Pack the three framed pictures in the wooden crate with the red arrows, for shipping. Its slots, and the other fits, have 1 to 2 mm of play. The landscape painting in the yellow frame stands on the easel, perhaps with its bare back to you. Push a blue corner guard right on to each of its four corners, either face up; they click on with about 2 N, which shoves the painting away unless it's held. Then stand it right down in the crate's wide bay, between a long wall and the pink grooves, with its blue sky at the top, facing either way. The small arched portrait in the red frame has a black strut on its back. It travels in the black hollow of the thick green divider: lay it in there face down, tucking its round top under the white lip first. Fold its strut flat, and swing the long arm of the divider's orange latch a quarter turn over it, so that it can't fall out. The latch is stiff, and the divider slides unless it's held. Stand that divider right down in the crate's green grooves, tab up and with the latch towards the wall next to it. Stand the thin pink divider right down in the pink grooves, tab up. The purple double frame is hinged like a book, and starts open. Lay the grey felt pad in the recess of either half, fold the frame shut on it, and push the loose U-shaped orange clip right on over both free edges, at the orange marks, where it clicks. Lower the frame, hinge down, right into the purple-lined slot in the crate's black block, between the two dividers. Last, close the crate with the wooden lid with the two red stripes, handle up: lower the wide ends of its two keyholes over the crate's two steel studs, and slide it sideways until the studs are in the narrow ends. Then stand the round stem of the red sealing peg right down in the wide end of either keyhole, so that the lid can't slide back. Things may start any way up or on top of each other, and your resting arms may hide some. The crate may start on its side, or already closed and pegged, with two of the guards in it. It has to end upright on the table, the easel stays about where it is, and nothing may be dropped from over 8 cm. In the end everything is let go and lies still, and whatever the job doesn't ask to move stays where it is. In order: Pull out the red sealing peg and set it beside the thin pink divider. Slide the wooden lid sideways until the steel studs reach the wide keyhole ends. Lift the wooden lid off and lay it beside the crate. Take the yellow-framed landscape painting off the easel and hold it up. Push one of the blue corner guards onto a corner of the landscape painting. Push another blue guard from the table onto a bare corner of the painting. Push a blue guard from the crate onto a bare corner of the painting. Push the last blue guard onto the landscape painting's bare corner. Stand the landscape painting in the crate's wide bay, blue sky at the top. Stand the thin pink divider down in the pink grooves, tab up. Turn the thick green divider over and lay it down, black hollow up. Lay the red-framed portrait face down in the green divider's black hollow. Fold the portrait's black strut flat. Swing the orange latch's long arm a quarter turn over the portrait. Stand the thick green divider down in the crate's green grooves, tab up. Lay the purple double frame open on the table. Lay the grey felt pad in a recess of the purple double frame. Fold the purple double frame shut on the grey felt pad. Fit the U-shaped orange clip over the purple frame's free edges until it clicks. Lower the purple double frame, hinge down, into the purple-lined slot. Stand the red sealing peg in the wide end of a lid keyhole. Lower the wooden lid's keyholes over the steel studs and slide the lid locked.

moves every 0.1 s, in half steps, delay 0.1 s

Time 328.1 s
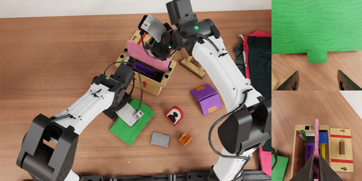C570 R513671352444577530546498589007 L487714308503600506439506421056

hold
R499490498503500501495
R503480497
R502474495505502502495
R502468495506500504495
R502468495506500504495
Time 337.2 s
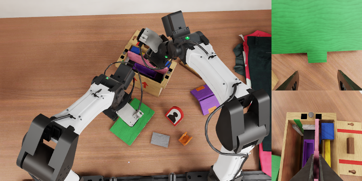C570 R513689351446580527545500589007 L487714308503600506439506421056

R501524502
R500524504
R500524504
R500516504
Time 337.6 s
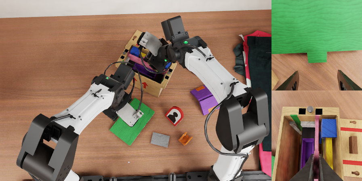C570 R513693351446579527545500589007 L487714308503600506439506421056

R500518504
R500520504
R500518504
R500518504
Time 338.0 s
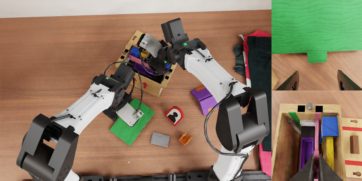C570 R513694351446579528545499589007 L487714308503600506439506421056

R500520504
R498520505
R499518507
R499514507
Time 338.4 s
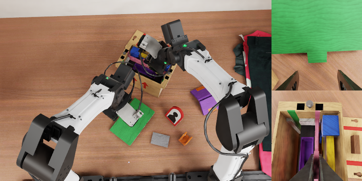C570 R513696351446579528545499589007 L487714308503600506439506421056

R499514507
R499514507
R499514507
R499514507
R498512505
R498510505
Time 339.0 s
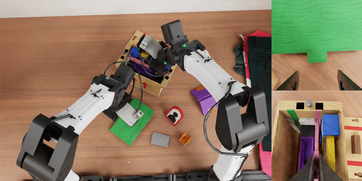C570 R513696351446579528545499589007 L487714308503600506439506421056

R500510504
R500510504
R500510504
R499508503
R499508503
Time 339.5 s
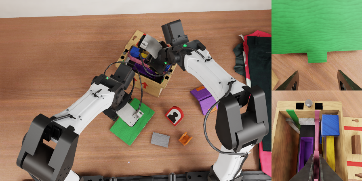C570 R513696351445579528545500589007 L487714308503600506439506421056

R499508503
R499508503
R499508503
R499508503
R499508503
R499508503
R499508503502500499514 L502510499499498498500
R499508503502500499509 L506518499
R499508503500500500505 L505530497498498496500
R503492501 L503542492
R504486505 L497538484
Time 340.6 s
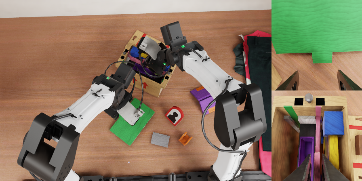C570 R512699351445579526544502590015 L489715311505599509440510421056

R503486503 L495538480494498501500
R502486504 L497536484
R502486504 L494534483494498501500
R502486504 L493534481492500502500
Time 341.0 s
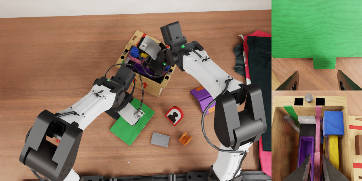C570 R512699351445579526544502590015 L489718310505599509440511421056

R502488504 L494532483492500502500
R502488504 L496534482494500501500
R502488504 L493530481494500501500
R502488504 L493528481494500501500
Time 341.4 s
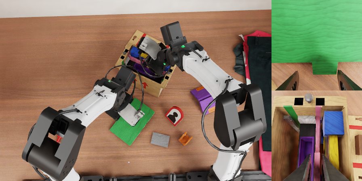C570 R512699351445579526544502590015 L489721311505599509440510421056

R501488502 L492528484495500503500
R501488502 L492526484493500503500
R501490502 L492522482493500503500
R500494500 L492518484495500503500
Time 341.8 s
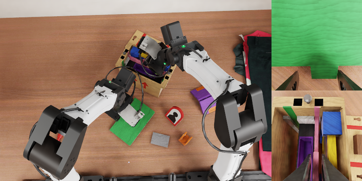C570 R513698351446579528545500589015 L489723310505600509440510421056

R497496499 L492516484
R497498497 L492516484
R497498497 L492516484
R497498497 L494512487
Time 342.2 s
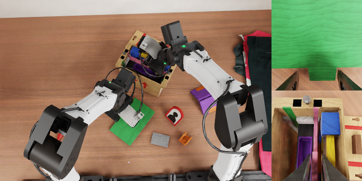C570 R513698351446579528545500589015 L488723310504600508440509421056

R497498497 L498508492
L500506496
hold
hold
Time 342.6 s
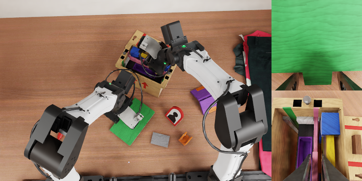C570 R513698351446579528545500589015 L488725308504600507440508421056

hold
hold
R505474511505502502500
R512446521511504506500
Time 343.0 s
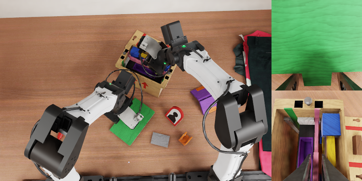C570 R513698351445579527545500589015 L488725308504600506440507421056

R510434517509504505500 L500500500499500498460
R513428514506504504500 L500500500499500498460
R512422512504504505500 L500500500500500500465
R512416512504504505500 L500498500500500500465
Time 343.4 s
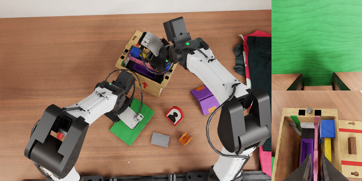C570 R514689351444578529545500589015 L488725308504600507440508421036

R504426514497502512500 L500482515505498496465
R499438516490500520500 L500464533510496493490
R491448515481500531509 L501450530510498493490
R484456514476498538509 L504436527512498492490
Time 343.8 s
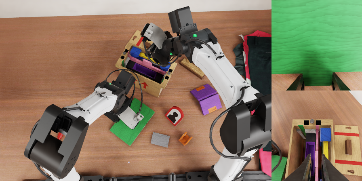C570 R514679351439575527545504589017 L488725308504600506440507420036

R477468513470496540505 L494420511511498486490
R475480512465496543500 L485408496511498477490
R475482512466496545500 L480404494514496465490
R476476511466496545500 L477412489516496458490
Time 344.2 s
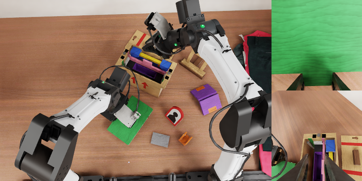C570 R511670351425563519541522589023 L485716308509599509443512419036

R476472511466494546500 L480422490513496452490
R475470514466494546500 L484424494512498450490
R478480510462494546500 L489426501513500448490
R481490507457494544500 L494426505513502448490
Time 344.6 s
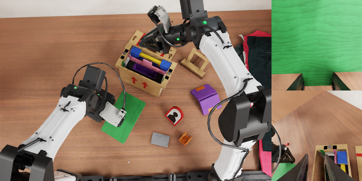C570 R507664352412546510531541586023 L479706307529594515453528416036

R483478501457494544500 L498424519515502447490
R486472493456494543500 L501420535517502446490
R479480483449490541500 L503416545519502445490
R471478476445486539500 L504410556523502445490
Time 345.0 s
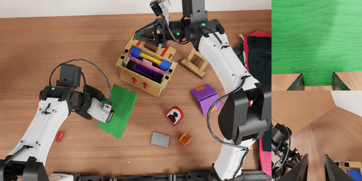C570 R503656353403523504515553583023 L476699310550584520466541415036

R474470472440486537500 L506410561524502443490
R478468473435486535500 L505412564524502443490
R471476480421484530500 L506412570522500443490
R461488496410484529500 L506410574521498442490
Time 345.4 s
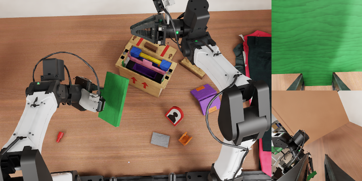C570 R500644350400495495493553584023 L474691319570565528483555418036

R448528517407488519500 L508410580521496442490
R439564535403494510500 L507410583516496440490
R455554541426500506500 L517412580512498440490
R475522536459506506500 L523416578508502441490
